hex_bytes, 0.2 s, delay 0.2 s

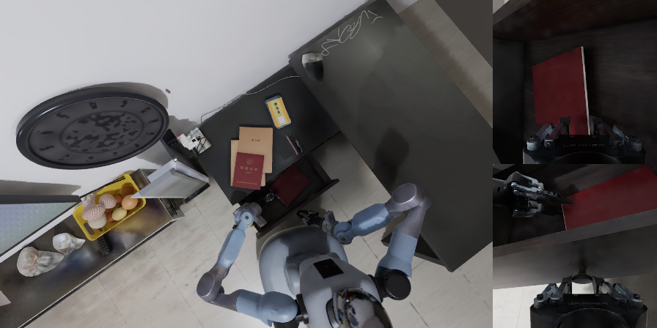R 283 1617 -85, -60 75 27, 74 39 55, 30. L 152 1626 31, 59 66 47, -51 75 -41, 29. Camera 1518, -1 99 12, 100 1 0

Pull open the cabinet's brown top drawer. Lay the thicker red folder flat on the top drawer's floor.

800800800800800800FFF7FA84E77D800800800B67
